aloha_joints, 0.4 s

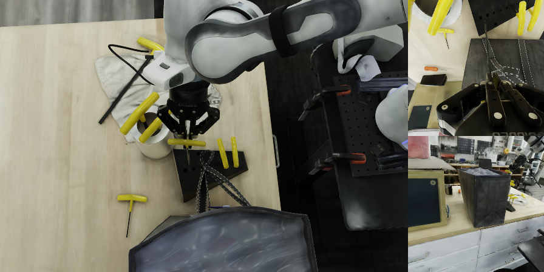R joints 14 11 -20 -112 46 116 -111, 609 77 269, 11 58 -81, -98 17 -1, 6. Camera 600 324 1131, -3 -28 -96, -99 11 0
[0.248, 0.196, -0.356, -1.954, 0.800, 2.025, -1.941, 0.07]

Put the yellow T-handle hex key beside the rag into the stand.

[0.244, 0.235, -0.352, -1.924, 0.840, 2.033, -1.928, 0.00]
